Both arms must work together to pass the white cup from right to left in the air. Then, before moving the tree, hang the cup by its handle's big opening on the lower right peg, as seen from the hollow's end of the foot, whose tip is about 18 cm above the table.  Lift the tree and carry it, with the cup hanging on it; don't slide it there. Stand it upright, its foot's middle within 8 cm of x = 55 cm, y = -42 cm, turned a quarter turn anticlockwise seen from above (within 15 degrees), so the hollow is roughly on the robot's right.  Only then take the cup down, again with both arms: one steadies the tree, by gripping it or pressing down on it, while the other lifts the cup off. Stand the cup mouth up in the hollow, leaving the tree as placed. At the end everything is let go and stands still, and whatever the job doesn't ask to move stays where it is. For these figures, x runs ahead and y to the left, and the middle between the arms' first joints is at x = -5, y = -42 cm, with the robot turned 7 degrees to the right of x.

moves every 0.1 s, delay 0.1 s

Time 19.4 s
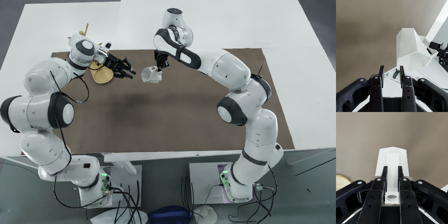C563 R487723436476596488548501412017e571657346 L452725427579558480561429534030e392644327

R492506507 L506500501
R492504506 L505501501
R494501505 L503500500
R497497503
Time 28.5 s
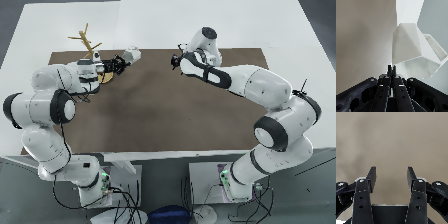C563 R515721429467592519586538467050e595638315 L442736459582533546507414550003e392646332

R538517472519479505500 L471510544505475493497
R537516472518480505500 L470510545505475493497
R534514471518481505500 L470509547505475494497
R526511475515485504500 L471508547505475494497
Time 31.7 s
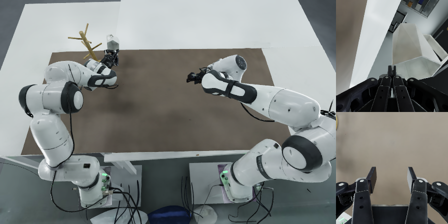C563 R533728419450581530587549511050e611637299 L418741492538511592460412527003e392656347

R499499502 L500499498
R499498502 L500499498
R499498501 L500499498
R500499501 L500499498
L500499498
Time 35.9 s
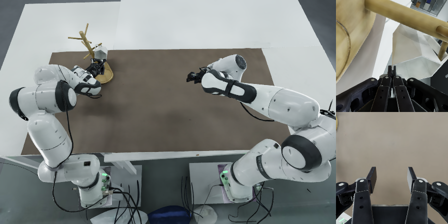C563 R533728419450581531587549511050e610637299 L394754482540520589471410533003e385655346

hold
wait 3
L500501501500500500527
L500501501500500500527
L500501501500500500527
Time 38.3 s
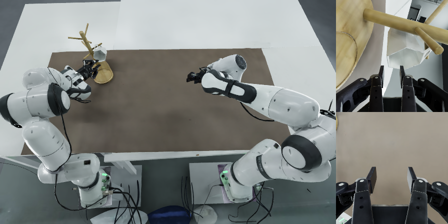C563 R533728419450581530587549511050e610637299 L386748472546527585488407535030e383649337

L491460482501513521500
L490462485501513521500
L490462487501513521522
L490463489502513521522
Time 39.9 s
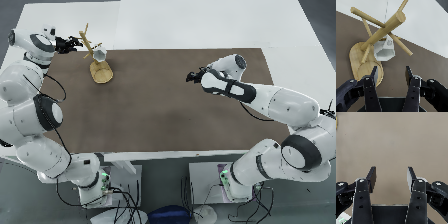C563 R533728419450581530587549511050e610637299 L371707466539574555585449509052e385642319

L500484520499516520500
L502488527499516520500
L502492533499516520500
L502495535499515519500
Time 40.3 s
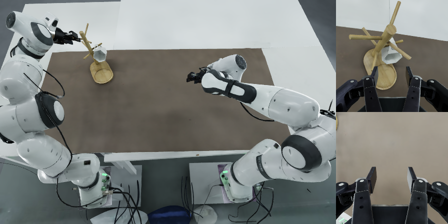C563 R533728419450581530587549511050e610637299 L370701472528582550595469496052e385643324

L503498529499512514500
L503500525499511512500
L502501520498511510500
L502500516498510509500
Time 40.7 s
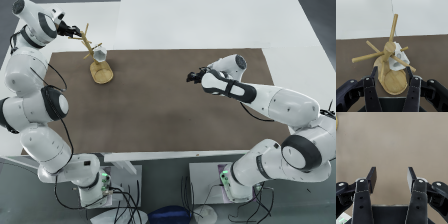C563 R533728419450581530587549511050e610637299 L369700480520586547598483488052e385647333

L503499514499509508500
L503499511499509507500
L504500507499508506500
L504501506498507505500
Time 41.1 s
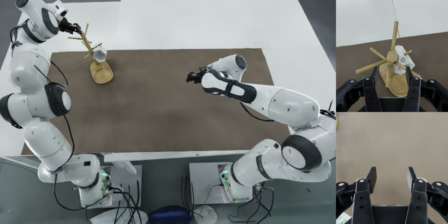C563 R533728419450581530587549511050e610637299 L368699485517587546598490484052e384650338

L504501506498507505500
L504501506498507506500
L504501505499507505500
L504502503499506504500
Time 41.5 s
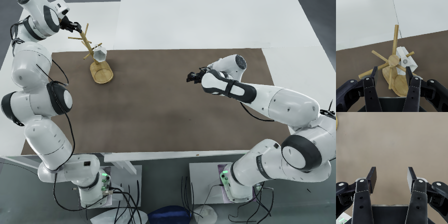C563 R533728419450581530587549511050e610637299 L368699487514588545598494481052e384651340

L504503500498505502500
L504503498498505502500
L504502497498504501500
L503502496498504501500
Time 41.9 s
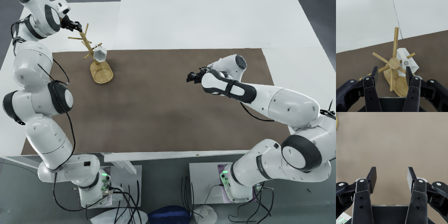C563 R533728419450581530587549511050e610637299 L368699488514588545598495480052e384652341

L503503496498504501500
L503502497499504501500
L502501498
hold
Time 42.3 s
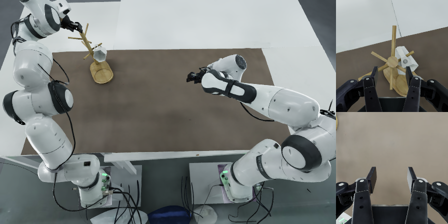C563 R533728419450581530587549511050e610637299 L369699487514589544597496477052e384652341

hold
hold
hold
hold
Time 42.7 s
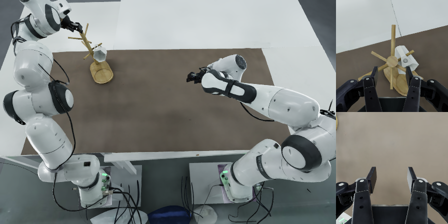C563 R533728419450581530587549511050e610637299 L369699487514589543597496476052e385652342

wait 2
L503507504500499500500
L505515508
L505521511
L504522513
L503520514
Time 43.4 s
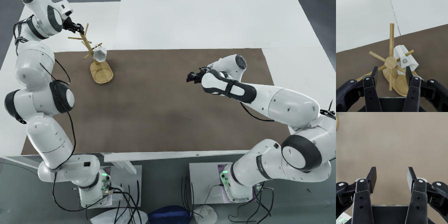C563 R533728419450581530587549511050e610637299 L370704489514590542597496476052e385653343

L502516512502497500500
L502511511502497500500
L501506508502498500500
L501505507
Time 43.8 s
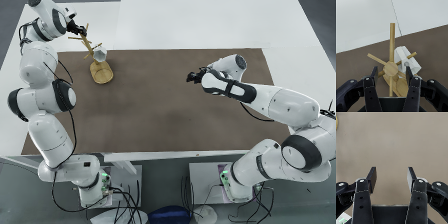C563 R533728419450581530587549511050e610637299 L371709491514590542597497476052e385655345

L500505507502497500500
L501506508502497500500
L501508508
L501506507
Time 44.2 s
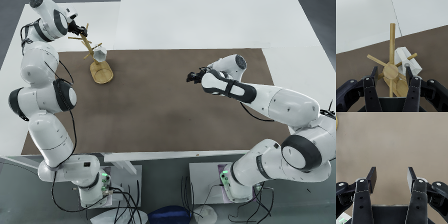C563 R533728419450581530587549511050e610637299 L371710492513590542597497476052e385655346

L500504506
L500501504
L499500504
L499499504
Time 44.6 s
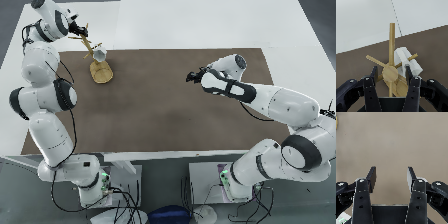C563 R533728419450581531587549511050e610637299 L371712493513590542597497476052e385656347

L499499504501498499460
L500500503501498499460
L500501502500498499460
L500501501500498499467
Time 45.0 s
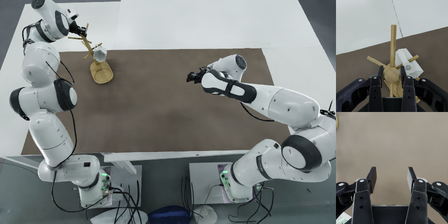C563 R533728419450581530587549511050e610637299 L371711493513589543597497477026e385656347

L501501501500499499475
L501501501500500500475
L501501500500500500475
hold
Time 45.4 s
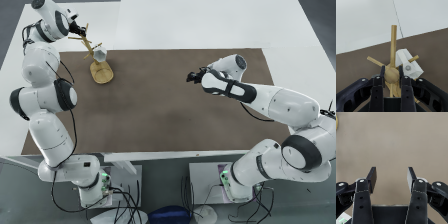C563 R533728419450581530587549511050e610637299 L371711494513589544597497478026e385656347

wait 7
L500492499
L500483499
L507468495500496500490
L513454490500493500490
L522453481500487501490
L529457471500484501490
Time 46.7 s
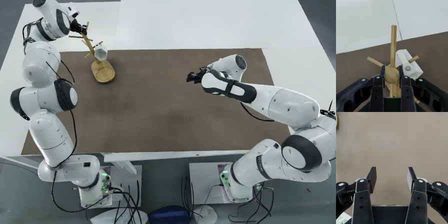C563 R533728419450581530587549511050e610637299 L375706494511589545599496484026e387655346

L529466467499484501490
L529476461499483501490
L526483459500481501490
L519486463501482501490
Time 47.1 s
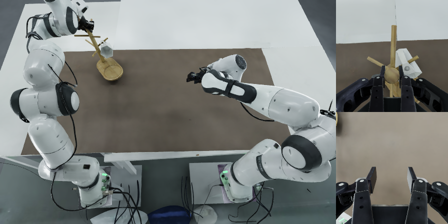C563 R533728419450581530587549511050e610637299 L386701489504590544600496500026e391651341

L521487462501482501490
L522486461501481501490
L518485464501483501490
L520485463502482501490
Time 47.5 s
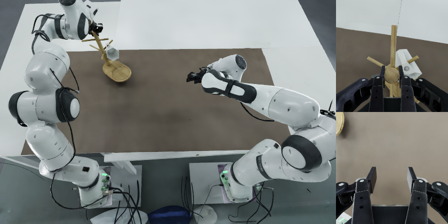C563 R533728419450581530587549511050e610637299 L396701482494590543598497519026e394647334

L521485462501480501490
L517485465501482501490
L520485463500482501490
L521485461500481501490
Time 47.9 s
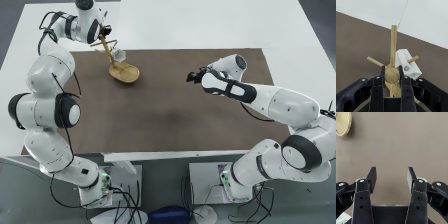C563 R533728419450581530587549511050e610637299 L408701475485589542592497539026e397645329

L517485464500482501490
L519484463500481501490
L520484463500480502490
L515484467501482502490
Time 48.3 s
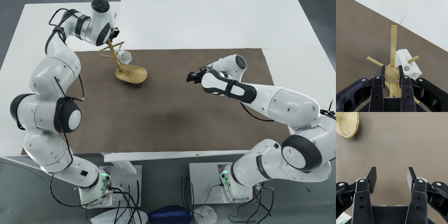C563 R533728419450581530587549511050e610637299 L417701468479590538584497554026e399644326

L518483467501482502490
L520481467501480502490
L516480471501482502490
L519479471501481502490
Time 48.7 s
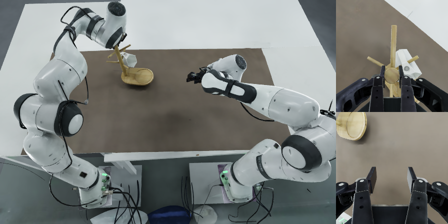C563 R533728419450581530587549511050e610637299 L428702458471590532571497571026e402644325

L521480473501480502490
L517482477500482503490
L521484479500481503490
L523485479501480503490
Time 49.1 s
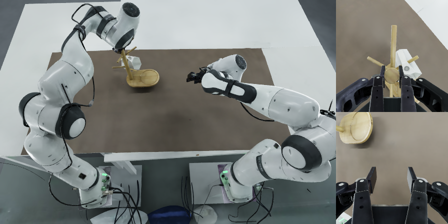C563 R533728419450581530587549511050e610637299 L437701450466590527558498581026e405645325

L520485482501481503490
L523485481501481503490
L523485481501481503490
L521485482501482503490
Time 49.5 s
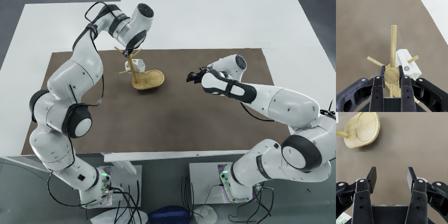C563 R533728419450581530587549511050e610637299 L446701443461590520541498591026e410647328

L516491486501486502490
L510496490500489502490
L505498492500491502490
L501498493500492502490
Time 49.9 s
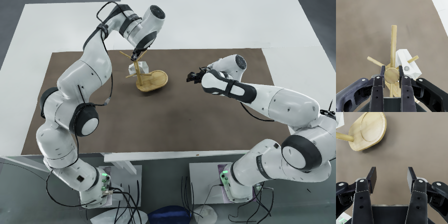C563 R533728419450581530587549511050e610637299 L454703439458589514528498596026e415650332

L501496493500494501490
L499492493500496501490
L497491494499497501490
L495491494
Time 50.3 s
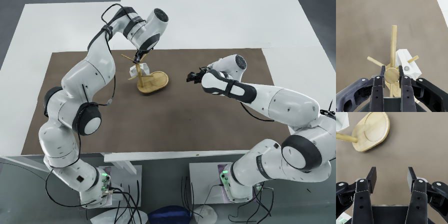C563 R533728419450581530587549511050e610637299 L455706438457589513524498597026e416651333

L495493495
L495496495
L495495495
L495493495
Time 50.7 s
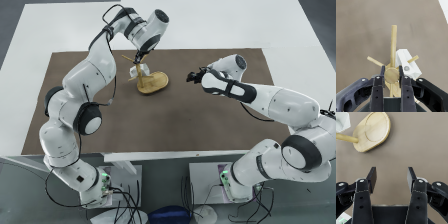C563 R533728419450581530587549511050e610637299 L456708438456589512523498597026e417652333

L494491494
L494489494
L494489494
L494489494
L494489494
L495489494
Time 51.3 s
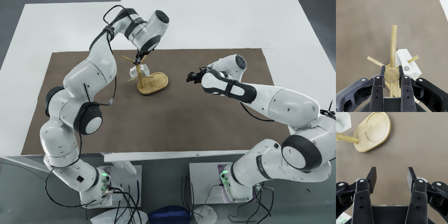C563 R533728419450581530587549511050e610637299 L456708438456589512523499597026e417652333

L496491495
L498495497
hold
L501502500
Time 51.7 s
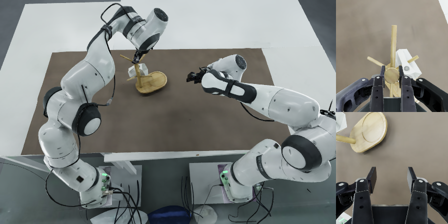C563 R533728419450581530587549511050e610637299 L454705437456589512522498598026e416651332

L501503501
L500503501
L500503501
L500503501
R491504506499499503482 L502508501
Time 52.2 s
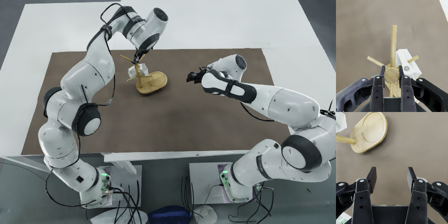C563 R533728419450581530587549511050e610637299 L454705437456589511522498598026e416651332

R482508512498497506482 L503514501500502500490
R470513520497495510483 L504515502
R462518529497494511500 L504515503
R458522537497494511500 L504512503
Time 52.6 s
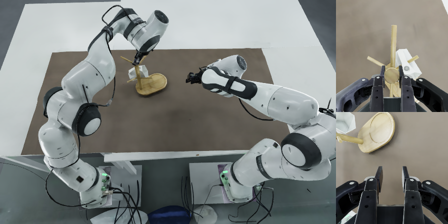C563 R528729419441576526581557513033e609637304 L455709436455589510523500597026e416651332

R467520533498496507500 L503508504
R466521535498496506500 L503506504
R463520535497496508500 L503505504
R459520537497495511500 L503505504
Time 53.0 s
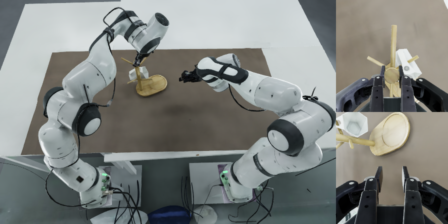C563 R518733425433571520574566515033e600638314 L455710436455589510523500597026e416651332

R468518534498496508500 L503505504
R467521536499496507500 L503505504
R464522536499495508500 L503505504
R459523537498494510500 L503505504
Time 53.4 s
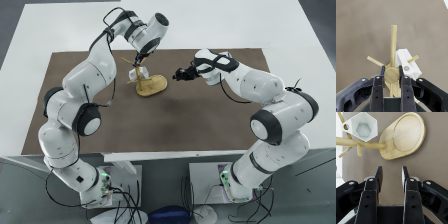C563 R508736431424564514565574517033e590641324 L455711436455589511524500597026e416651332

R468522533499496508500 L502504503
R469524536499496508500 L501503501
R466525536498496509500 L500502501
R461525537498495511500
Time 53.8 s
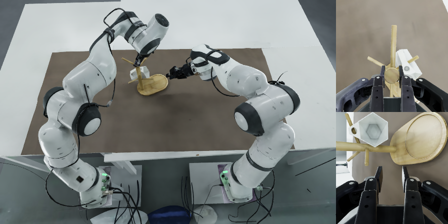C563 R498740437417555508556581518033e581646333 L455711437456589512524499597026e416651332

R468524533499496508500
R468526532499496507500
R468524529499496507500
R469521527499496508500
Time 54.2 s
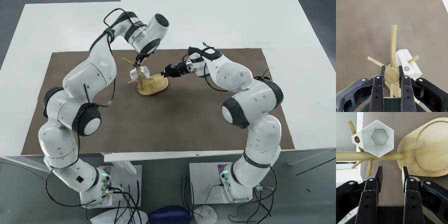C563 R490744443412547502547586518033e574653342 L455711437456589512524499597026e416651332

R472520525499497507500
R476520522499497505500
R481518518499498504500
R483516516500499503500
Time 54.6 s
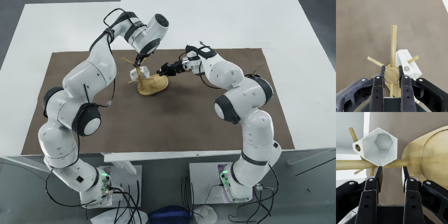C563 R484746448409542498541590518033e570659348 L455712437456589512523499597026e416651332

R485515514500499503500
R485515513500499503500
R485515512500499503500
R486516513500499503500
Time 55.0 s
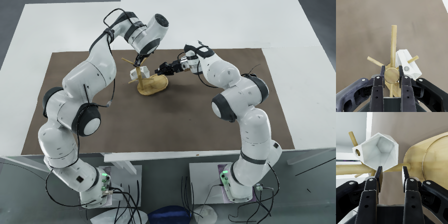C563 R481747449408539497538591518033e569662351 L455712437456589512523498597026e416651332

R486516512499499503500
R488516511
R490515509
R492514508
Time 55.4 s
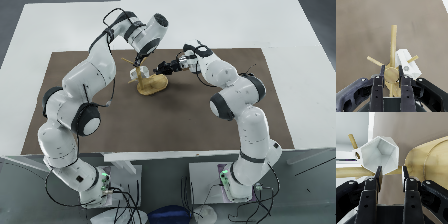C563 R480748451407537495536592518033e568664353 L455712437456589512523498597026e416651332

R492513506
R493512506
R493512505
R494512505
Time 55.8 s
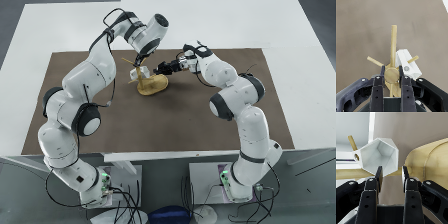C563 R479749451407537495535592518033e568665354 L455712437456589512523498597026e416651332

R496509504
R498505503
hold
R501497500
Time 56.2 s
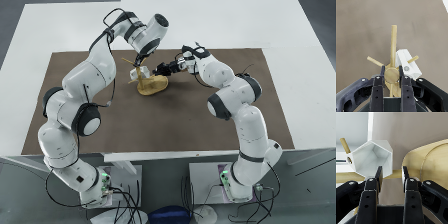C563 R477752453407537495536592517033e566667356 L455712437456589512523498597026e416651332

R501496499
R501497498
R501498498
R501498498
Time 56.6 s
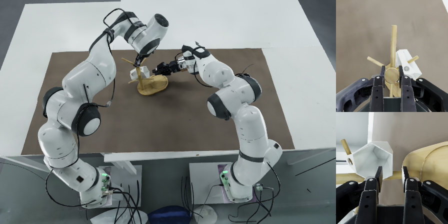C563 R477752453407537496535592517033e566668356 L455712437456589512523498597026e416651332

R501498498
R501498498
R501498498
R501499497
R501500497
R501500497
R501501497
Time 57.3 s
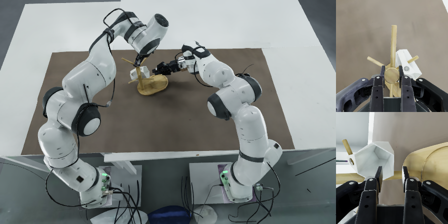C563 R477751453407536496535592518033e566667356 L455712437456589512523498597026e416651332

R501501497
R501501498
R501501498
hold
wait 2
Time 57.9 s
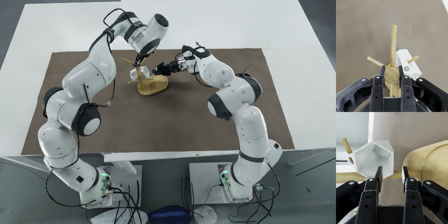C563 R478751452407536495535592517033e567667356 L455712437456589512523498597026e416651332

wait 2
R493504501500499499500
R485508502500499498500
R474513502
R465518504500499497500
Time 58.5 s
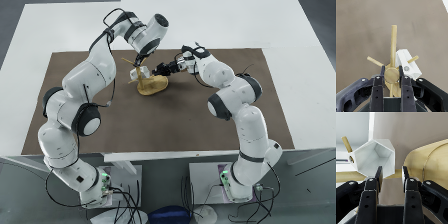C563 R475751451407536494535592517033e566667355 L455712437456589512523498597026e416651332

R464519508501499497500
R467519511
R477516513
R486512515
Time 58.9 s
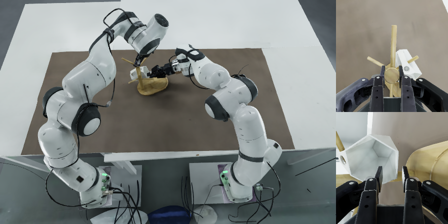C563 R467755448408538493536591519033e563669356 L455712437456589512523498597026e416651332

R491508515
R493505515
R494504514
R494505514
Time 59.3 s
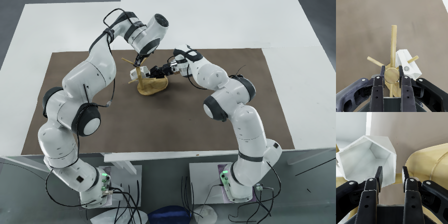C563 R467756449408538493536591520033e562671356 L455712437456589512523498597026e416651332

R494504512498502499468
R495503509499501500468
R497501506499501500468
R499499503500500500483
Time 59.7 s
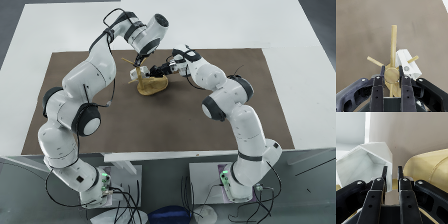C563 R465757452408538494536591518011e561673357 L455712437456589512523498597026e416651332

hold
R503500499
R502500498
R502500498
R502500498
R502500498
R502500498
R501498501501498500497
R501495503503495500497
R500491508506492501497
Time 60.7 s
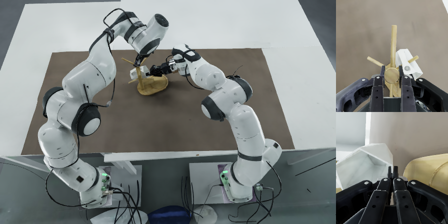C563 R465756453408538494537591519004e561675358 L455712437456589512523498597026e416651332

R498489513508490502497
R493488520509490502497
R491489525510490503497
R488490528510490503497
